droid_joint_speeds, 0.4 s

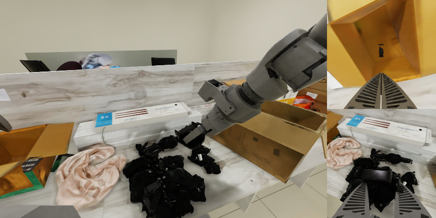R joints 78 -63 -152 -148 138 -34 -31, 141 -79 278, 43 35 -83, 63 -78 0, 73. L joints -61 72 161 -50 112 -53 49, 225 719 244, 39 3 -92, -8 100 -1, 0. Base. Camera -241 24 586, 89 1 -46, 1 -100 0

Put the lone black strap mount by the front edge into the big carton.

[0.21, -0.27, -0.13, 0.24, -0.11, -0.43, 0.09, 0.70, 0.00, 0.00, 0.00, 0.00, 0.01, -0.01, 0.00, 1.00, 0.000, 0.000, 0.000]
